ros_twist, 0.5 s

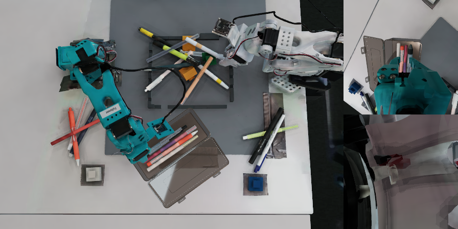R 16 -88 54, 8 44 -89, -92 37 10, 25. L -231 85 87, -23 -11 -97, 74 63 -24, 16. Camera -255 -14 863, 15 5 -99, 6 -100 -4

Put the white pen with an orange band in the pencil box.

right_twist: {linear: {x: 0.003, y: 0.014, z: -0.019}, angular: {x: 0.10, y: -0.01, z: 0.00}}
right_gripper: {position: 0.000}
left_twist: {linear: {x: 0.043, y: 0.111, z: -0.002}, angular: {x: 0.07, y: 0.01, z: -0.01}}
left_gripper: {position: 0.015}
